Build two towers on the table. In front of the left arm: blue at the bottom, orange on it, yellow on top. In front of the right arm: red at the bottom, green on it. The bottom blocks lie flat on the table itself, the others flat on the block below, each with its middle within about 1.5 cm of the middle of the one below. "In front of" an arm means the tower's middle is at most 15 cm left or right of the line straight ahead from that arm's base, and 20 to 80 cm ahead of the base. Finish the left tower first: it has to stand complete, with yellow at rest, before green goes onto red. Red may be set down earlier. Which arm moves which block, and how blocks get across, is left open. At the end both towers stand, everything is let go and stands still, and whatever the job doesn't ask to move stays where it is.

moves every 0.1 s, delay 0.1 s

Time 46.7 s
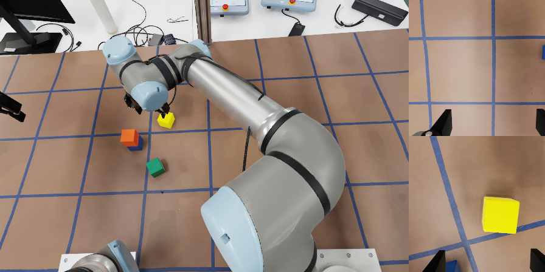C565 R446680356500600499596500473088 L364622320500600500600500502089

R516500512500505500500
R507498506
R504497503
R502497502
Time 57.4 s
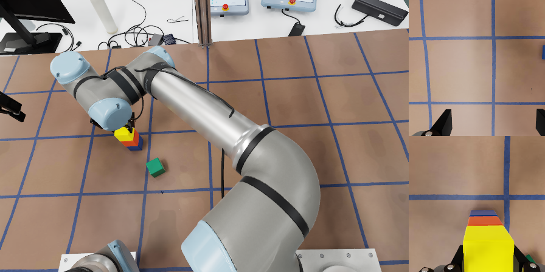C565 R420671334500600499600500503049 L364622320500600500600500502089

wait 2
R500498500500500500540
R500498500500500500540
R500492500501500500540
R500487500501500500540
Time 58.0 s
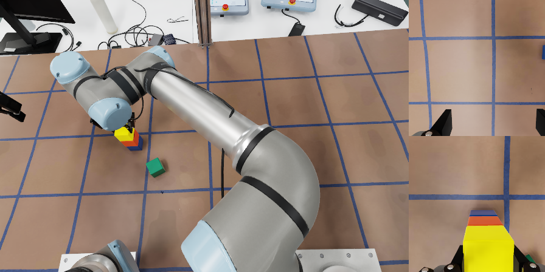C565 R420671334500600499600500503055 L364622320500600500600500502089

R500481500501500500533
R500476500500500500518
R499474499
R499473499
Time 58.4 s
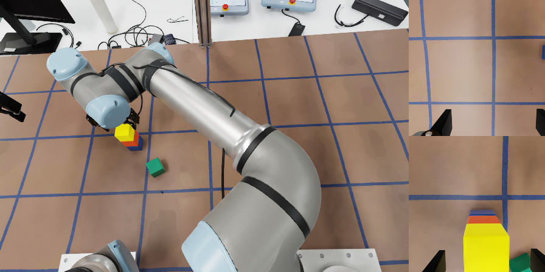C565 R421667334500600499600500503088 L364622320500600500600500502089

R499473499
R499476499
R499482499
R499488499
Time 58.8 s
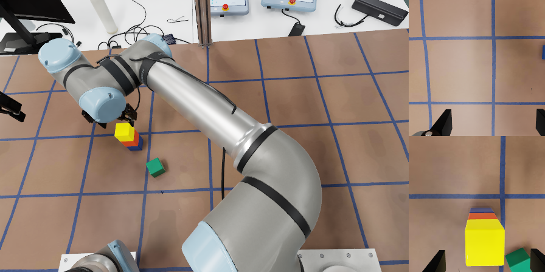C565 R421662334500600499600500503088 L364622320500600500600500502089

R499492499
R499495499
R499497499
R499498499
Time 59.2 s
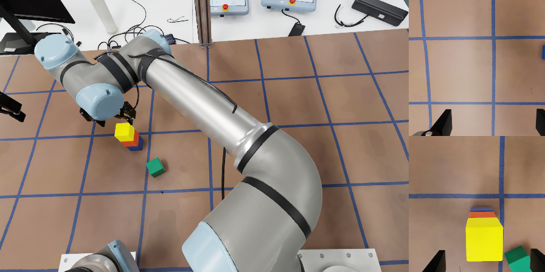C565 R421660334500600499600500503088 L364622320500600500600500502089

hold
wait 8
R502502498500499500500
R506505494500496500500
R511508488500492500500
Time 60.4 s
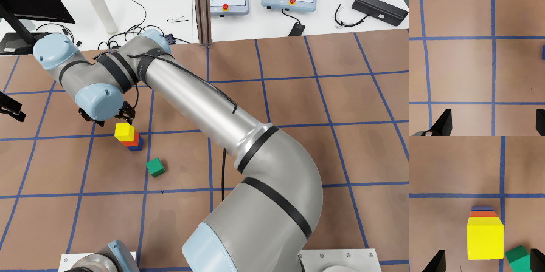C565 R420660333500600499600500504088 L364622320500600500600500502089

R518511480500487500500
R526516471500482500500
R533520462500478500500
R540524455501476500500
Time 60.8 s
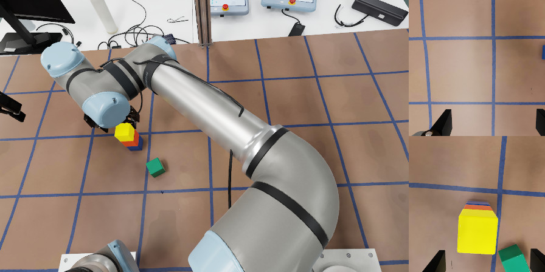C565 R425663328500600499599500515088 L364622320500600500600500502089

R544526450501475500500
R547526448500475500500
R546525449500477500500
R542522455500480500500
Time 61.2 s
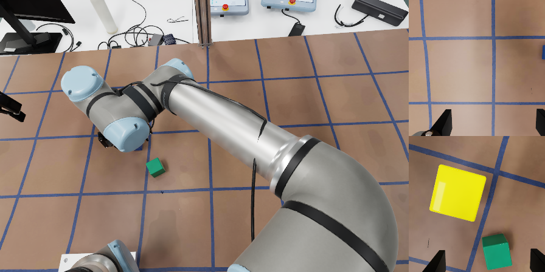C565 R435669317500600499594500535088 L364622320500600500600500502089

R533517465500485500500
R522511476500490500500
R513506486500494500500
R506503492500497500500
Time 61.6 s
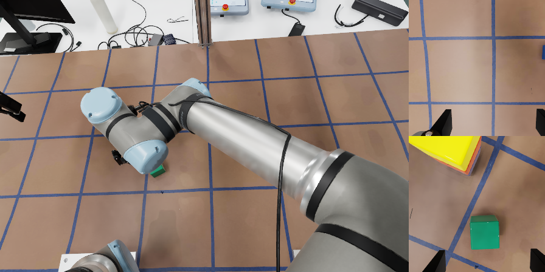C565 R443673309500600499589500546088 L364622320500600500600500502089

R503501496
R501500498
hold
hold
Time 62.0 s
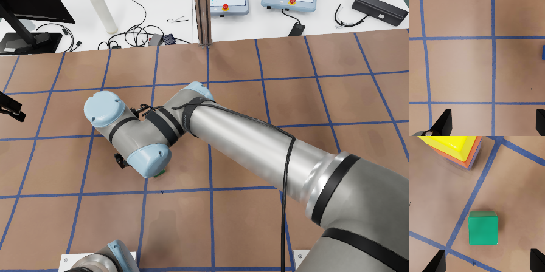C565 R444674308500600499588500547088 L364622320500600500600500502089

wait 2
R499521502
R498561502
R499582501
R500575500
R501554500
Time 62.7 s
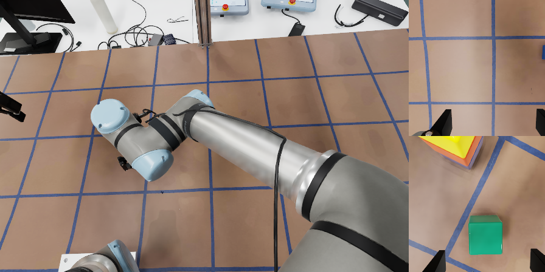C565 R443686308500600500588500547088 L364622320500600500600500502089

R502532500
R502517500
R501509500
R501506501
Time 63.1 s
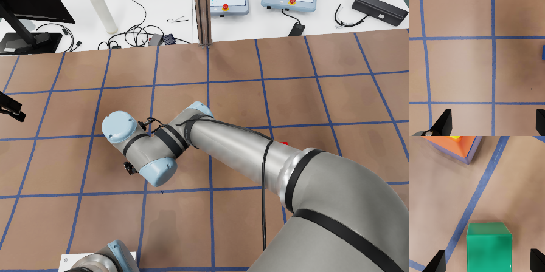C565 R443693308500600500588500547088 L364622320500600500600500502089

R501503501
R501502501
hold
hold
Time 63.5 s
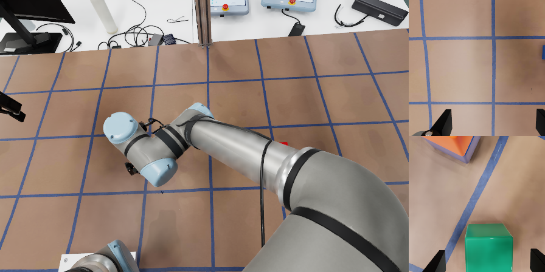C565 R443695308500600499588500547088 L364622320500600500600500502089

hold
hold
R500505500500499500460
R500510500500499500460
R500511500500499500460
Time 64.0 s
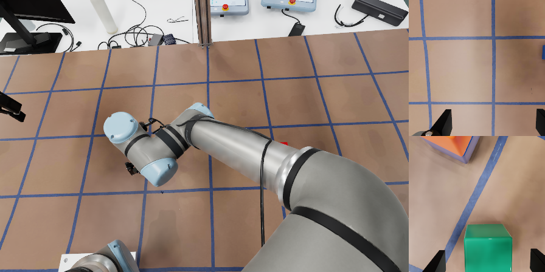C565 R443695308500600499588500547088 L364622320500600500600500502089

R500509500
R500506500500500500460
R500503500500500500460
R500502499500500500460
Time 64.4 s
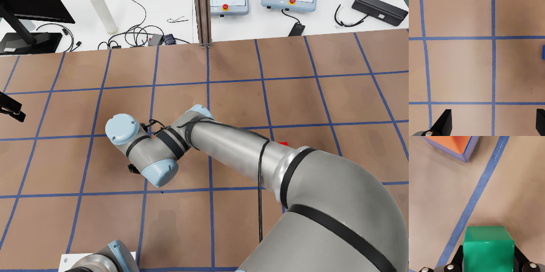C565 R443697308500600499588500547049 L364622320500600500600500502089

R500496499500500500460
R500489499500500500460
R500483499
R500478499
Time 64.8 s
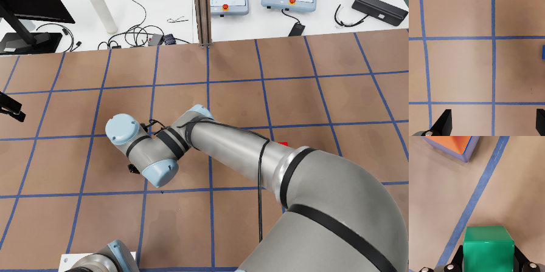C565 R444696308500600499588500547049 L364622320500600500600500502089

R499473501
R498472501
R498471501
R498471501
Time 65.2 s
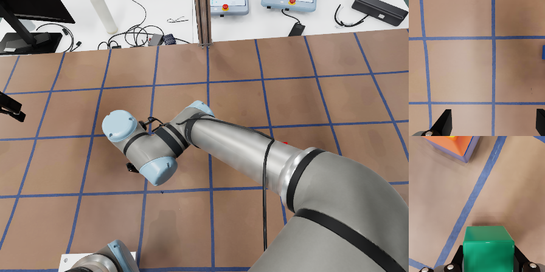C565 R444691308501600499588500547049 L364622320500600500600500502089

R498477501
R498483500
R498488500
R499492500
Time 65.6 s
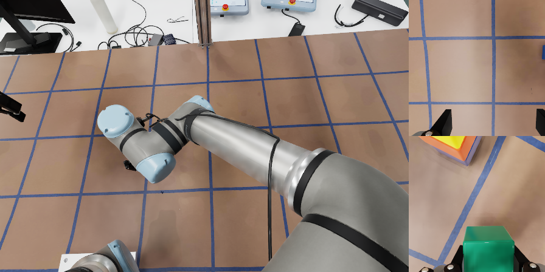C565 R444687308501600499588500547049 L364622320500600500600500502089

R499494500
R498495500
R498496500
R498497500
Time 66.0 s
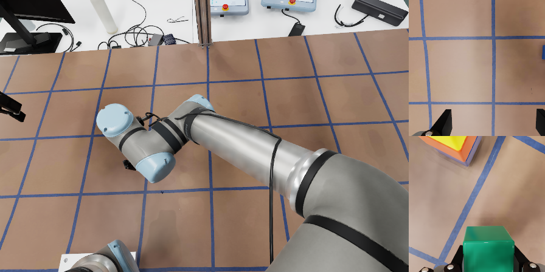C565 R444686308500600499588500547049 L364622320500600500600500502089

hold
hold
hold
hold
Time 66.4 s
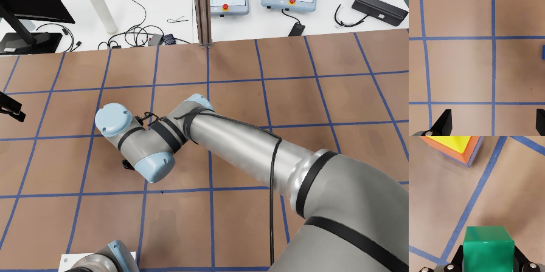C565 R443685308500600500588500547049 L364622320500600500600500502089

hold
R509499505
R531493520500503500490
R566485539500507500490
R608476557500512500490
R596479549500511500490
R626475552500514500490
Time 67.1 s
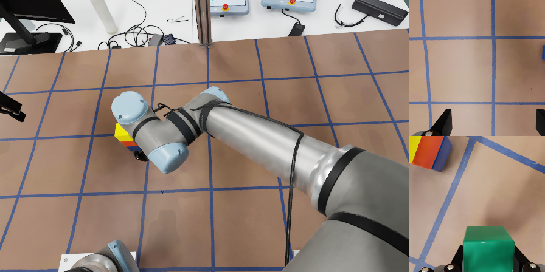C565 R460681318500600500591500542049 L364622320500600500600500502089

R597482536500511500490
R628478536500514500490
R600484525500511500490
R631481522500514500490
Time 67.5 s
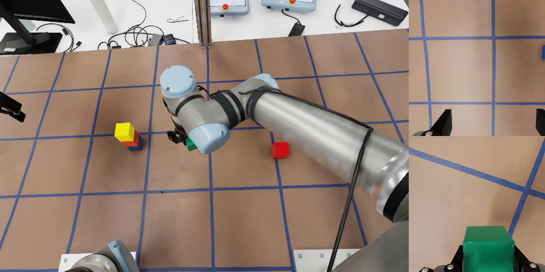C565 R487675327500600500595500532049 L364622320500600500600500502089

R601487514500511500490
R628485507500514500490
R643486495500517500490
R618490493500514500490
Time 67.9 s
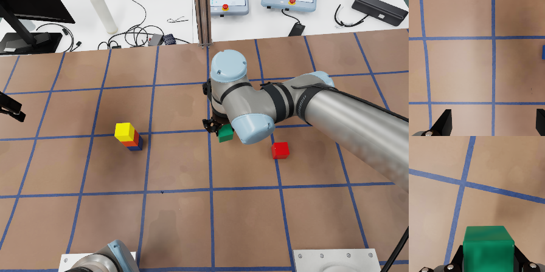C565 R515671331500600500598500522049 L364622320500600500600500502089

R623492482500515500490
R614495474500515500490
R605498470500514500490
R583500472500512500490
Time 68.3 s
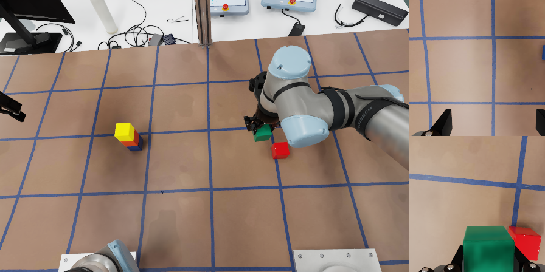C565 R544669327500600500600500509049 L364622320500600500600500502089

R556501479500508500490
R533501487499505500490
R517501492
R508501496
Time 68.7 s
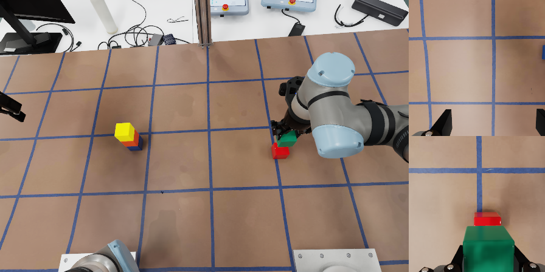C565 R557669322500600500600500503049 L364622320500600500600500502089

R504502497
R502502498
R501502499
hold
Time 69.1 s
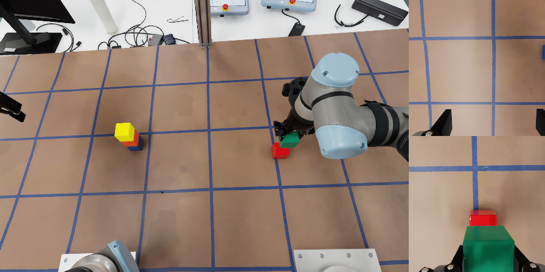C565 R558669322500600499600500502049 L364622320500600500600500502089

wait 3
R500515501
R500543501
R500557500
R500550499
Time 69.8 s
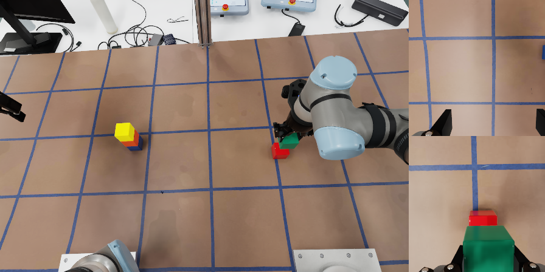C565 R558675322500600499600500502049 L364622320500600500600500502089

R500536499
R500520499
R500510500
R500504500
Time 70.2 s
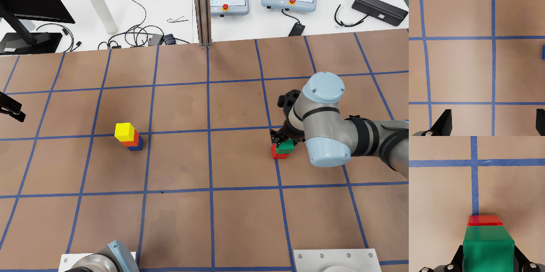C565 R558683321500600499600500502049 L364622320500600500600500502089

hold
hold
hold
hold
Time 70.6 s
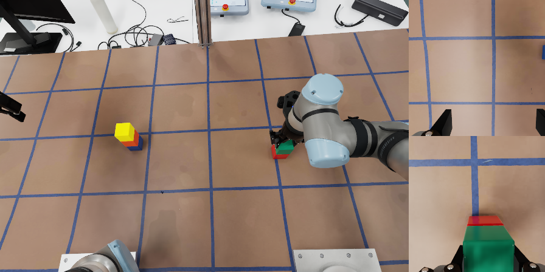C565 R558684321500600499600500502049 L364622320500600500600500502089

hold
R500499500500500500540
R500499500500500500540
R500493500500500500540
R500487500501500500540
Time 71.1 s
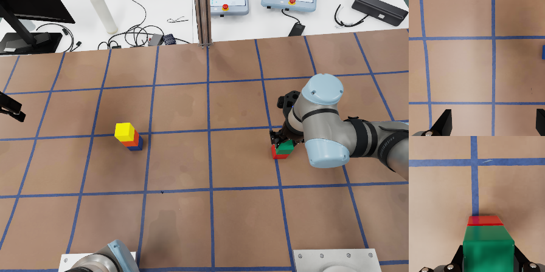C565 R558684321500600499600500502055 L364622320500600500600500502089

R500481501501500500533
R500477501501500500518
R500475501
R500475501
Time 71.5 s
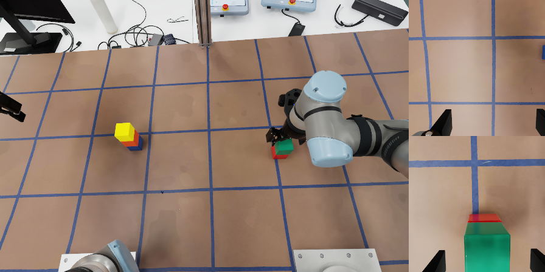C565 R558679321500600500600500502088 L364622320500600500600500502089

R500474501
R500480501
R500480501
R500480501
